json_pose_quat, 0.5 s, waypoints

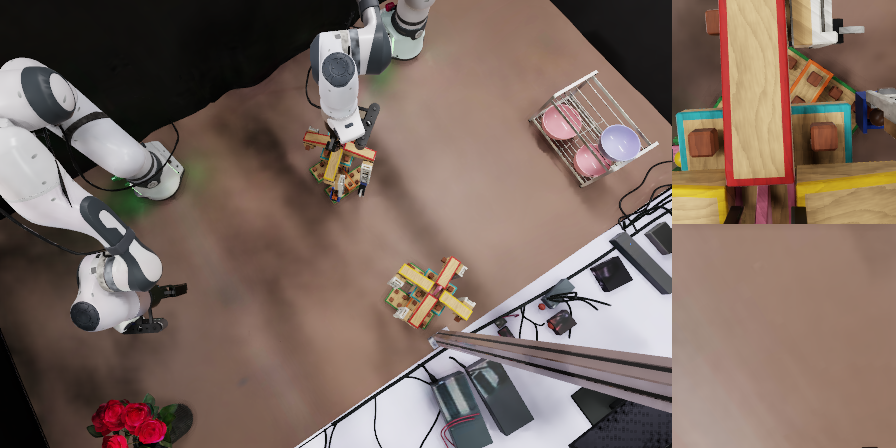R 389 -625 133, -14 22 -96, -47 -87 -13, 87. L 312 29 284, 0 0 -100, 60 -80 0, 23. Camera 724 -233 1329, -19 12 -97, 53 85 0
{"right": {"position": [0.389, -0.625, 0.133], "rotation": [0.092, -0.963, 0.235, 0.097], "gripper": 0.087}, "left": {"position": [0.312, 0.029, 0.284], "rotation": [0.001, 0.949, 0.317, 0.001], "gripper": 0.023}}

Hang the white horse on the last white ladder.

{"right": {"position": [0.375, -0.754, 0.119], "rotation": [0.022, -0.850, 0.525, 0.046], "gripper": 0.088}}
